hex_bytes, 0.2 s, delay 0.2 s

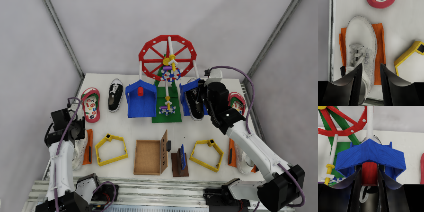R 212 623 527, -6 27 96, 100 0 6, 26. L -366 782 378, -17 77 62, 99 14 9, 28. Camera 931, 2 82 57, 100 -3 0

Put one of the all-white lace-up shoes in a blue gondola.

800800800800800800FFF72577675E8327DA7ACAD5
